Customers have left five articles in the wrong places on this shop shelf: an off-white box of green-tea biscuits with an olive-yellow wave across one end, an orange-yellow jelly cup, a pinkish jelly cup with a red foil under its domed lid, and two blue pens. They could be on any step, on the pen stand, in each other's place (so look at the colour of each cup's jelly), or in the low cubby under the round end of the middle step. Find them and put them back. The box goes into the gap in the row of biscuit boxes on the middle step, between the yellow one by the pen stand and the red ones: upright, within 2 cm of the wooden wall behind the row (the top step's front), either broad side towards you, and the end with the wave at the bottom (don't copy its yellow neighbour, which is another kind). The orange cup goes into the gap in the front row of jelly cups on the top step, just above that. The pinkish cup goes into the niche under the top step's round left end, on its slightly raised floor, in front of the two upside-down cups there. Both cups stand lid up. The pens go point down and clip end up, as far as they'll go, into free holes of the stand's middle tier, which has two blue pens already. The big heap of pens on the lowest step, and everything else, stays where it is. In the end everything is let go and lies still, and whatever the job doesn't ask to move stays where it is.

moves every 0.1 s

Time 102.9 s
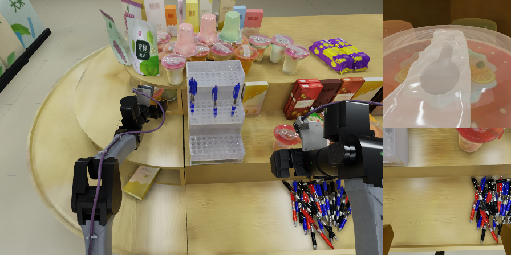C549 R570618318501587549600499501093 L464643416530512595595501470074

L500498500500500500482
L500498500500500500482
L500498500500500500482
L500498500500500500482
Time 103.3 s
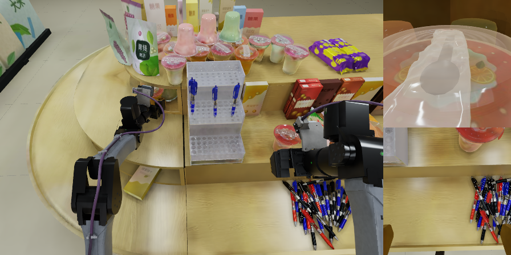C549 R570618318500587549600499501093 L464643416530512595595501470061

L500498500500500500491
L500498500500500500491
L500498500500500500491
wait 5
L499467493508501501490
L498435487516502502490
L496432480517502501490
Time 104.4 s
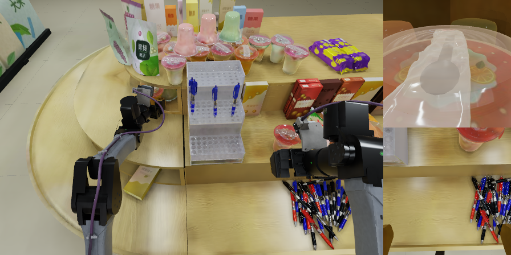C549 R570618318500587549600499501093 L464643416530513595595501470061

L495430474517502501490
L494432465517502502490
L493434460518503503490
L490439457517503503490
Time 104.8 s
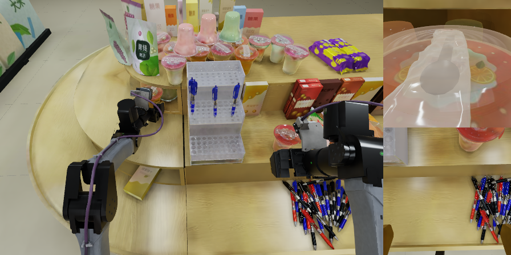C549 R570618318500587549600499501093 L463641409531514594595500469061

L487443456517502503490
L485443455517502503490
L486443455517501503490
L489441452517499502490
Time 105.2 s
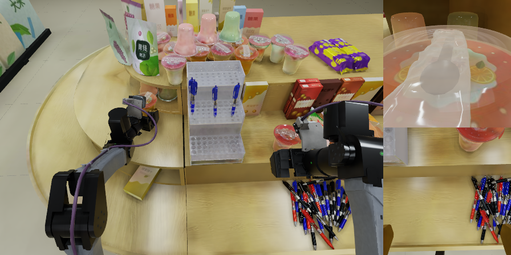C549 R570618318500587549600499501093 L459642397529516594595499470061

L492439449516496501490
L496439441516494500490
L497440436516492500490
L500445433516490500490
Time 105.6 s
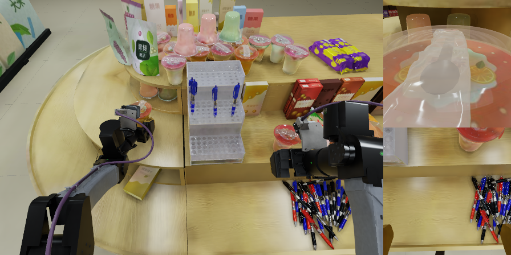C549 R570618318500587549600499501093 L457638380524516596597500476061

L506449433516490499490
L509456439517491498490
L508462445517492498490
L504480462515493498490
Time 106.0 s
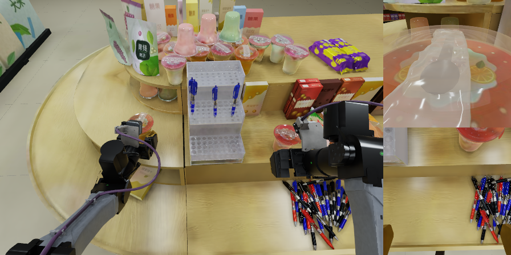C549 R570618318500587549600499501093 L461635362518513597598501482061

L503496475512494498490
L500500488511495498490
L499497495511496498490
L498493500512497498490
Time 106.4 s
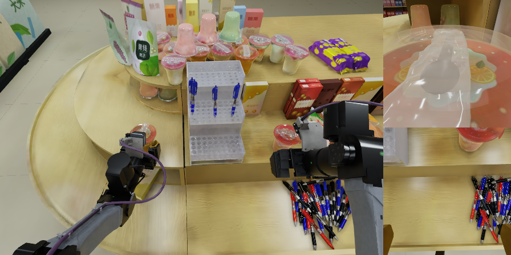C549 R570618318500587549600499501093 L462643359515514598599501485061

L497494500511498499490
L498492498511499499490
L499489497510499499490
L499490496508499499490
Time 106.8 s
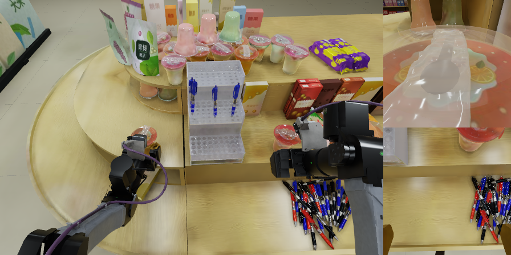C549 R570618318500587549600499501093 L462647360514514598599501486061

L499496495505500499490
L499503494502500500490
L499509494500500500490
L499501497501500500490
